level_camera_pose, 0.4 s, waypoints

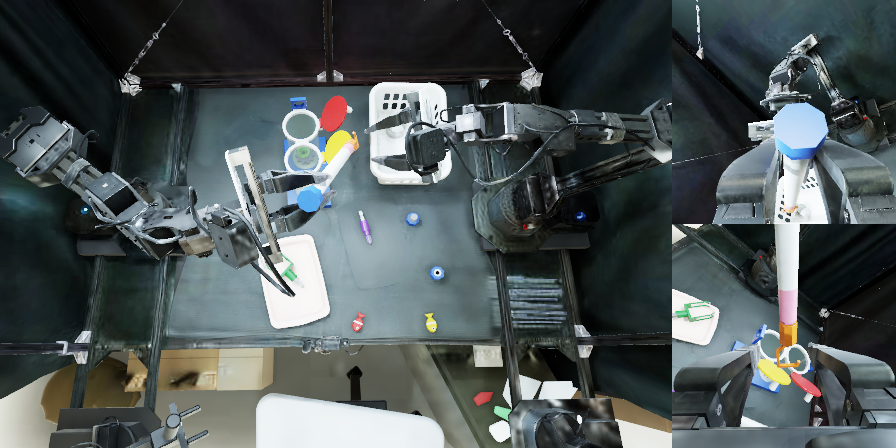R 65 632 338, -88 48 9, -24 -59 77, 43. L -15 481 197, 96 2 29, 22 61 -76, 12. Camera 1021, 0 96 29, 100 0 0
R516658334412548509476441577043 L496620299596502529522561424012

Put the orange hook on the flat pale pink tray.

R516658334412547508477442578044 L497621298596503528520561424000
